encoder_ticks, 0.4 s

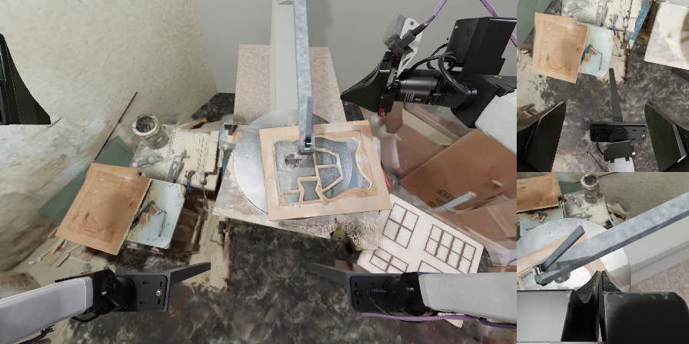R joints -2 96 69 -17 -61 -37, 403 -186 190, 38 86 -34, 91 -42 -5, 0. L joints 11 85 110 -87 5 11, 273 356 320, 48 1 -88, -1 -100 -2, 87. Camera 90 0 611, 32 0 -95, 0 -100 0
2023,3143,2833,1853,1352,1624,0,2172,3012,3299,1060,2100,2172,87

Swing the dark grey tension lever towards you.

2036,3194,2830,1912,1280,1587,0,2172,3012,3299,1060,2100,2172,87
